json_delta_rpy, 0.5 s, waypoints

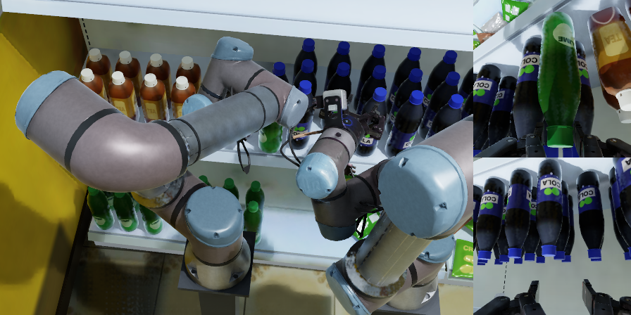R 300 -83 782, 89 -34 -29, 36 93 0, 54. L 374 118 702, 70 -47 -54, 56 83 0, 38. Camera -579 100 1792, 57 6 -82, 11 -99 0

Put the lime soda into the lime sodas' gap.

{"right": {"position": {"x": -0.1, "y": -0.1, "z": 0.0}, "rotation": {"roll": 0.1, "pitch": -0.1, "yaw": 0.0}, "grip": 0.61}, "left": {"position": {"x": 1.4, "y": -1.2, "z": 10.5}, "rotation": {"roll": 0.0, "pitch": 0.5, "yaw": -0.2}, "grip": 0.00}}
